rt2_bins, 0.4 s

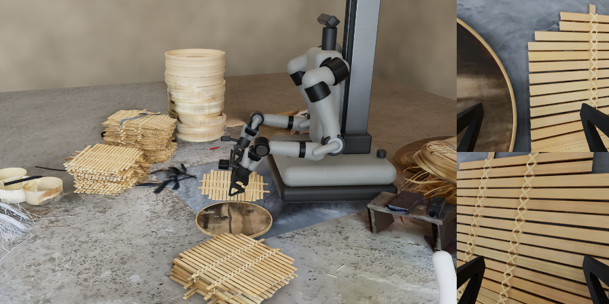R 419 -138 77, 47 32 -82, 6 -94 -33, 90. L 440 136 79, 46 -33 -83, -15 -94 30, 90. Base. Camera 551 1967 908, -5 -94 -34, -100 5 0

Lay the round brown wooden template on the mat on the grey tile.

0 136 211 124 134 133 149 2 118 206 127 128 130 145 2 128 128 128
